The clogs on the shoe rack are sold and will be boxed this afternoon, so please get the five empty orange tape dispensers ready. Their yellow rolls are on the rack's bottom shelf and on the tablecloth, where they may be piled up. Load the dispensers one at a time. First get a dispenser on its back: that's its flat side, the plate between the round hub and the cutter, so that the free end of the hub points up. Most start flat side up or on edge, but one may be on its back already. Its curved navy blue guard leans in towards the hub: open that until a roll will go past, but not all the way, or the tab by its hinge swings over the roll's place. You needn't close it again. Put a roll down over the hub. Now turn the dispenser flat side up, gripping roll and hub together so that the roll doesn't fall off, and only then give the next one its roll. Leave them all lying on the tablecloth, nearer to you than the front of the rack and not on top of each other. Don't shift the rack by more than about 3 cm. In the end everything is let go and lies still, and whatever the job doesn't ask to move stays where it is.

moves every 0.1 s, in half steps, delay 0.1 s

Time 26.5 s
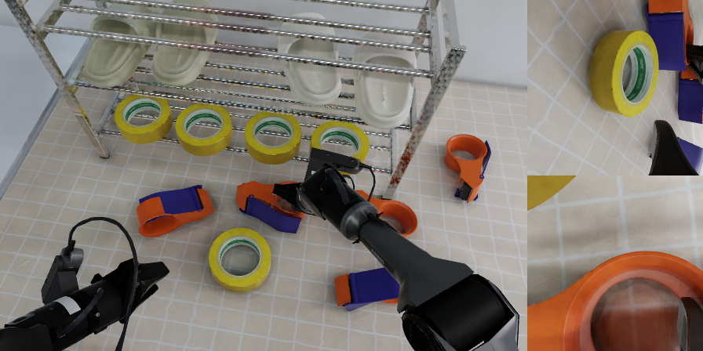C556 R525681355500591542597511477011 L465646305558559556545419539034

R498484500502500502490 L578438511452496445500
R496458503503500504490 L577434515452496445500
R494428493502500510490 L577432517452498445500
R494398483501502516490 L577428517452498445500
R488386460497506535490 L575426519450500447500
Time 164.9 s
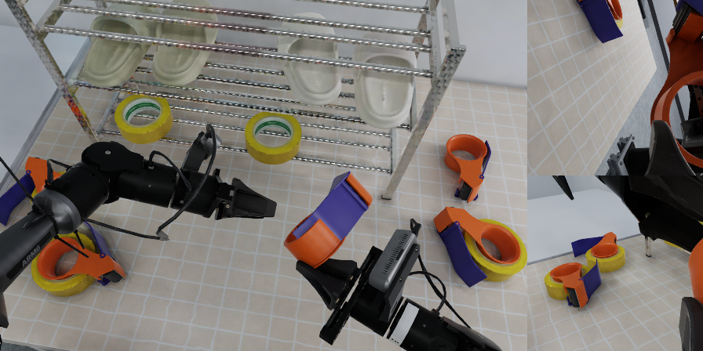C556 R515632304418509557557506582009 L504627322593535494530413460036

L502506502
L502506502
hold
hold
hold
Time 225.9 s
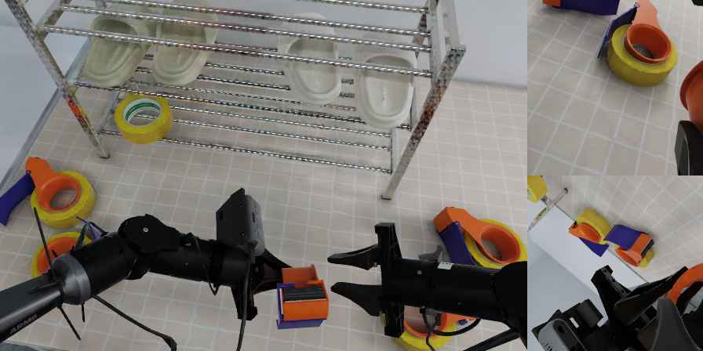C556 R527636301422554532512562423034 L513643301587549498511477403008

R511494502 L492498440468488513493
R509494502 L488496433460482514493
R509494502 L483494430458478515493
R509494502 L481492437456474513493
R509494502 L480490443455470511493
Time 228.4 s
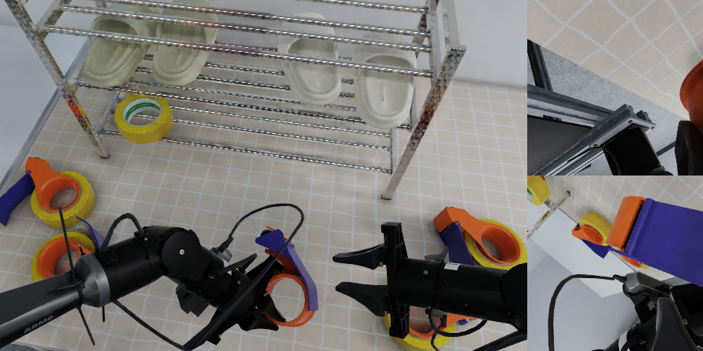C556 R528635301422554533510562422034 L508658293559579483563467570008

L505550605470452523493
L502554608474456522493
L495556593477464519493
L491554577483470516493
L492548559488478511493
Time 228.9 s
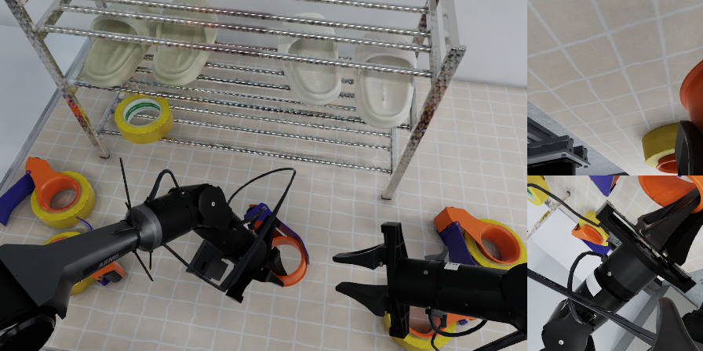C556 R528635301422554533510562422034 L509669312553583484541492591008

L496544548493482506493
L495538536497488505493
L496536529501492504493
R500500500 L497530523502494502493
L496526519502494502493
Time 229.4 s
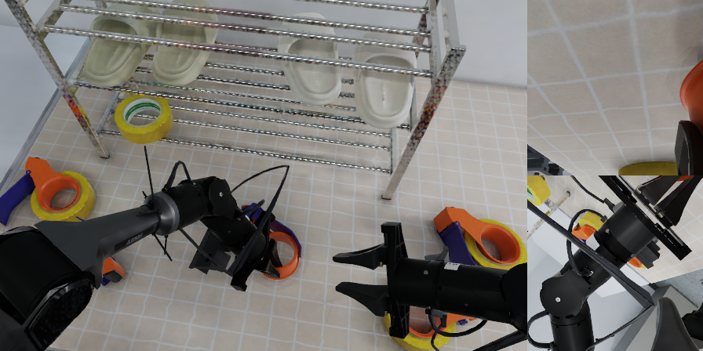C556 R528635301422554533510562422034 L508678317550585482535500594008

L495522515
L492520512502496502493
L492516510
L493510507
L493508506502498500529
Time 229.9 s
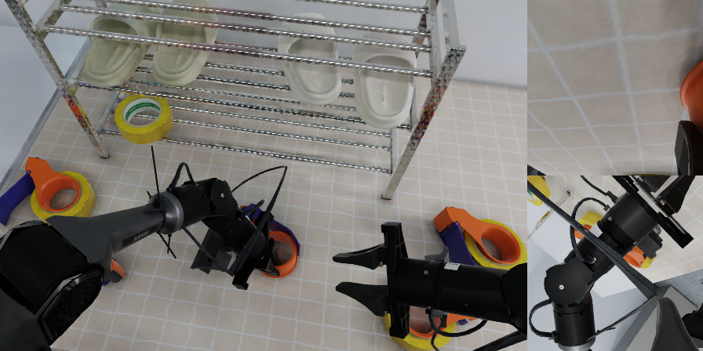C556 R528635301423554533510562422034 L508681319550585483533500594008

L495506505502498500529
L493506506502498502519
L493506504
L493506504
L493506504
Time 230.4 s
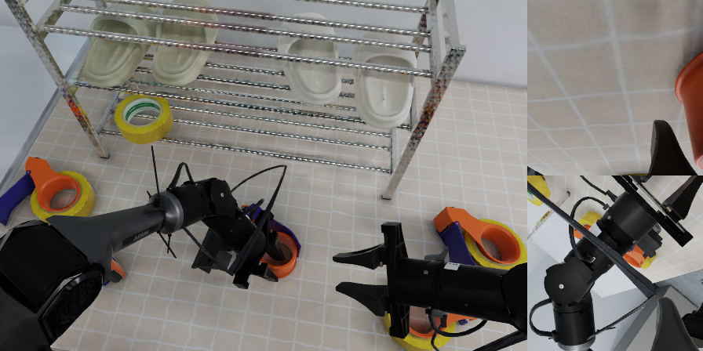C556 R528635301423554533510562422034 L508681319550585484532499595035

L493506504
L493506504
L493506504
L492506502
L494504501
L494504501
L494504501
L496504499
L496504499
L496504499
L496504499
L496502499
L496502499
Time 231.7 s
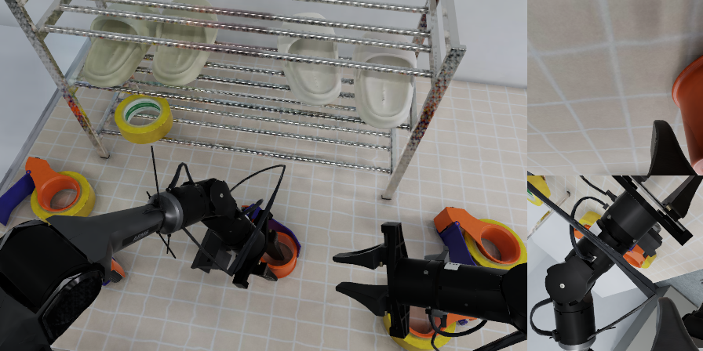C556 R528635301423554533510562422034 L508681320550585484532499595035

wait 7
L501482506503500495500
L502464512505500493500
R494516522487510499513 L503430524512500487500
R489534543475522497513 L505404532517498482500
R479554566464534495506 L504402567532492475526
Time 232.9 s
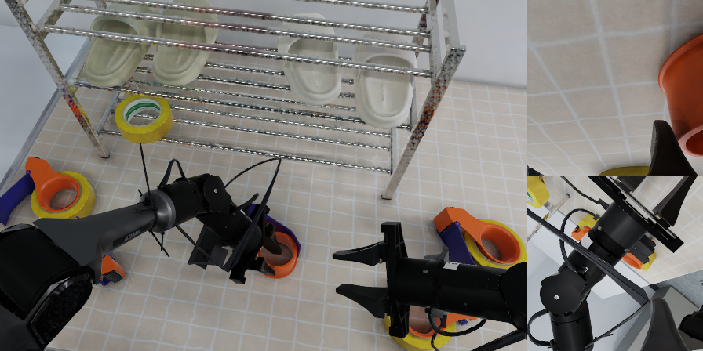C556 R528636302424555533508559420044 L507676322553584488530494595035

R473566579460542492500 L501416596543484471526
R464576581460546492500 L491440622552474475521
R457582580462548492500 L479454637557468478510
R448584576468548494500 L455466636555464489505
R441584571473546495500 L436472634554460495500
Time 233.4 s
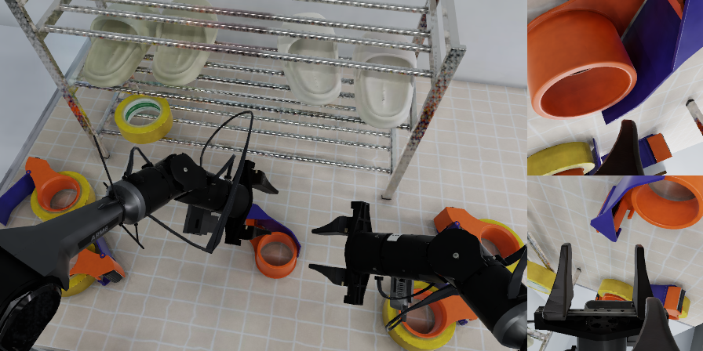C556 R520652318439570536482532407046 L503662346564572526512458590069

R445568558482538500500 L416474626550458504500
R450554545488530500500 L402476618549456510500
R459536531494522501500 L386478603542456518500
R466526523496516501500 L376480591537454523500
R475518515498510500500 L364482575532454528500
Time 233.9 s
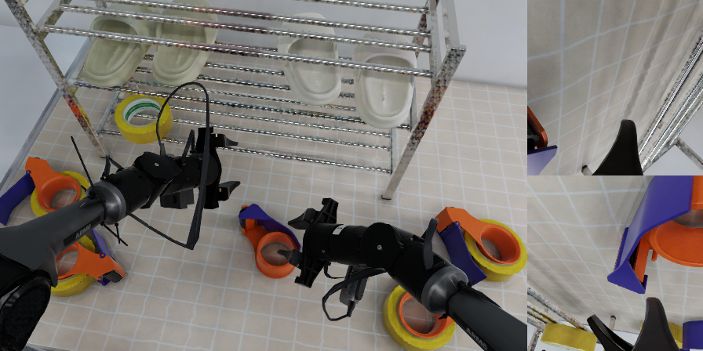C556 R512664326448575541462523410046 L482659369544562564492431572069

R480514512498506500500 L358484562529454531500
R485508507 L354488542521454534500
R489504504 L351490531516454536500
R490502502 L372494514509460533500
R493502504 L393496504504466528500
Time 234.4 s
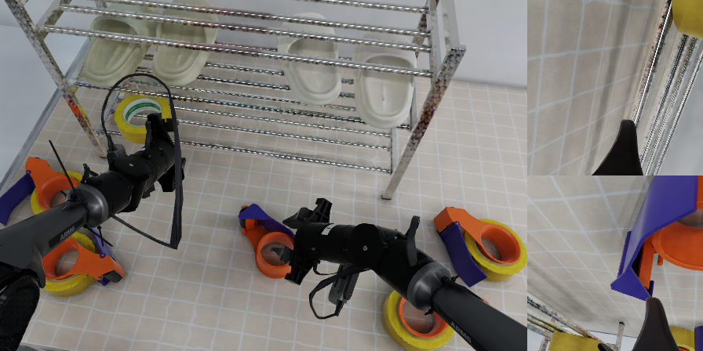C556 R510665327449575541459521411046 L453658378506557582489419558069

R493504504 L424498497502478520500
R493504504 L444498495501484514500
R492504502 L462498496500488508500
R492502502 L473496497500492508500
R493502504 L485496499499494504500
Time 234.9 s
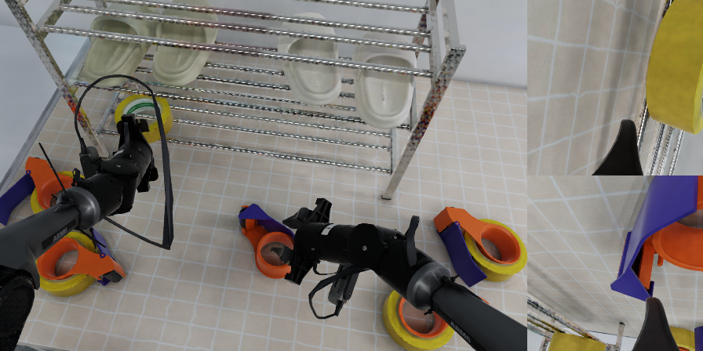C556 R510665328449575541459521411046 L441658377491557582491418556069

R492502502 L492496500
R492502502 L496494501
R492502502 L498494502
R492502502 L498492502
R492502502 L498492502
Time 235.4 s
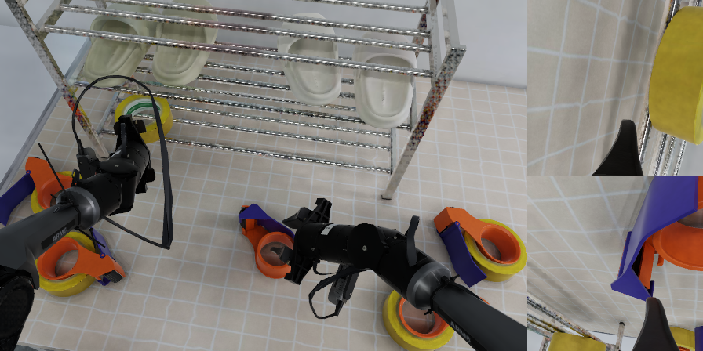C556 R510665328449575541459521411046 L441658377489558581492418557069

R492502502 L498492502
R494502501 L498492502
R496502503 L498492502
L498492502
L498494502
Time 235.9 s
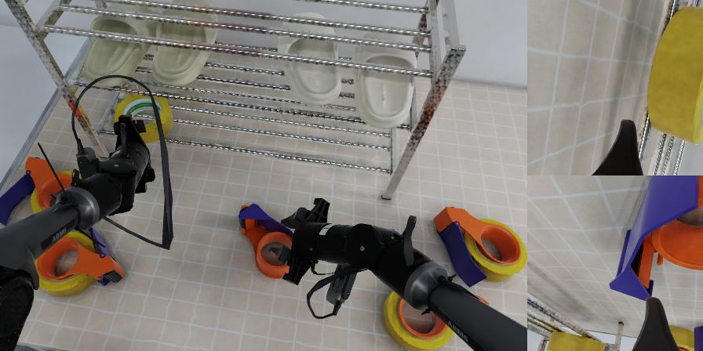C556 R509666328449575541460522411046 L440658377489558581492418557069

L501494504
L501496504
L501496504
R496508503 L501502516
R495516505502496502500 L500508529
R493530506500494502500 L497520546
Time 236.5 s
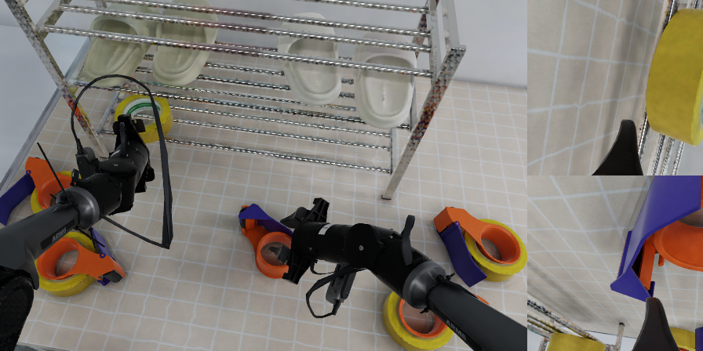C556 R509666328449575542460522411046 L440658378489557581491418557069

R493540506500494500500 L497530556502502502500
R496542503 L501532555
R500540500498498500500 L504528548
R502532498 L506522540
R504528497 L505518532
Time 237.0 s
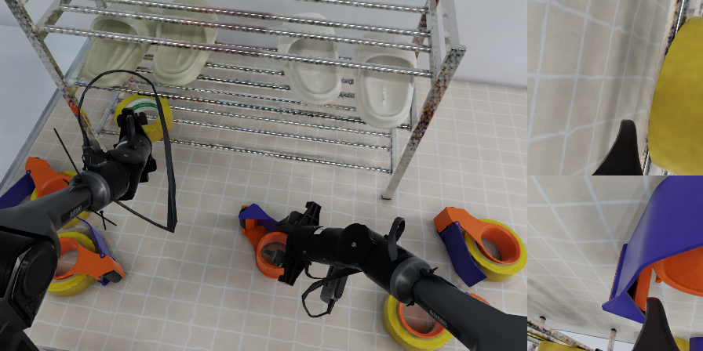C556 R506673329447575540463522410046 L438664387487557581491418556069

R505522497 L505516525
R508520498 L504514522
R506514501500500500505 L506512519502502498460
R507508503500500500505 L505510515502502498460
R510506508498500500514 L506506511500502498460
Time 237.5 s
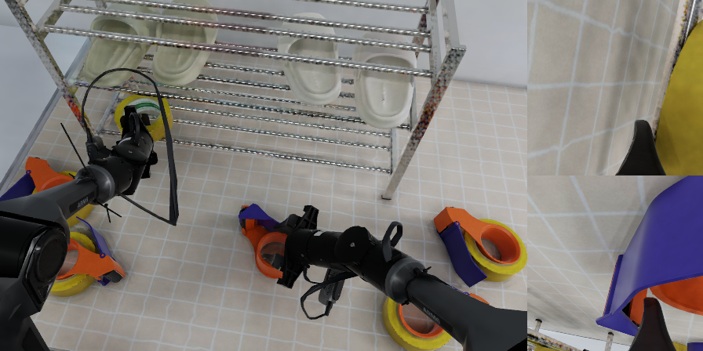C556 R506676330446574540464523410051 L438667391488556582491417556042

R513506514498500498513 L506504509500502500460
R514506518498500500519 L506504507500502500460
R514504518498498500513 L506502507500502498460
R512506518498498500518 L505486495502502500490
R510504516498498500513 L503470483
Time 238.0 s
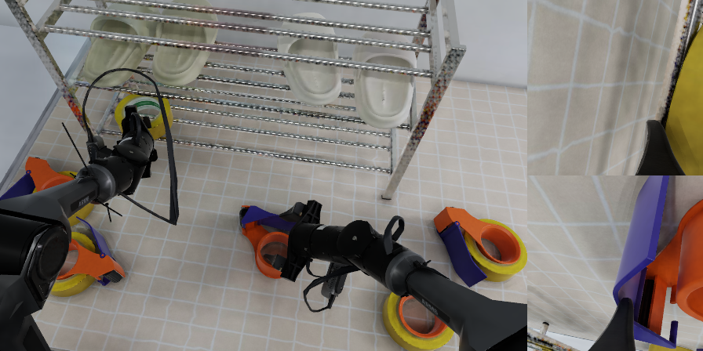C556 R508677334447574541463524410081 L438667391488556582491417556042

R508504509498498500506 L499452455506504501490
R506502501 L497436435509504502490
R504498497496498501488 L514438411512512508490
R503494495496498501488 L533446395511522514490
R504478497498496502494 L569462398512538520490
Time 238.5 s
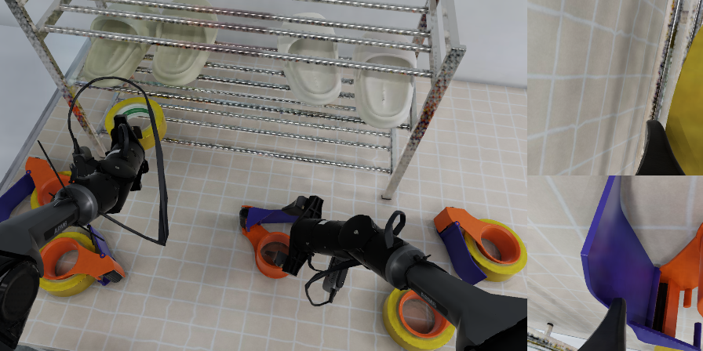C556 R509677336447574542463524410079 L438660377490555583494417555042

R505462497 L596474409515550525490
R517440494505488495500 L610478420516556527490
R529420490514482487500 L617478423518558527490
R543430479522470477474 L615476425518558527490
R551448469526460470474 L615478425518556527490
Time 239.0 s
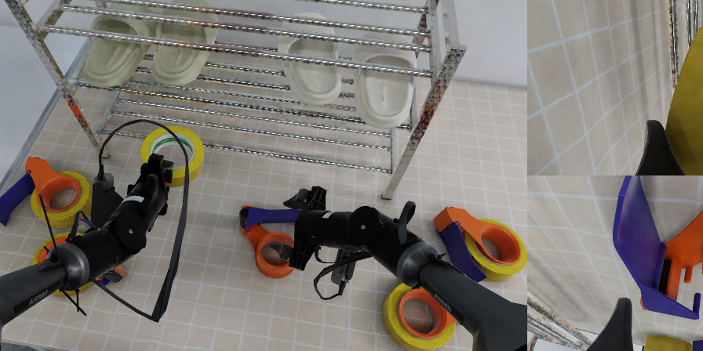C556 R512667335448575542473532409063 L460658355515551585531416545042

R554464462530454465487 L613480424518556527490
R555474458531452463500 L611482422518556527490
R553474458531452463500 L610484420515554525490
R553472460533452463500 L612486420515554525490
R553472460533452463500 L608490420513554526490
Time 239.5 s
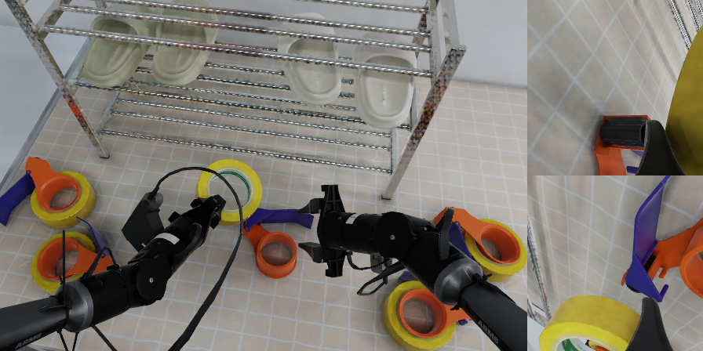C556 R521659329452576543512555417051 L484659337540552576561423520042

R553474460533452463500 L604494421511552524490
R554474462531452463500 L589494435510544520490
R554476462531452463500 L575494448507536515490
R553476460531452463500 L556494464506526511490
R553476460533452463500 L543492473506518507490
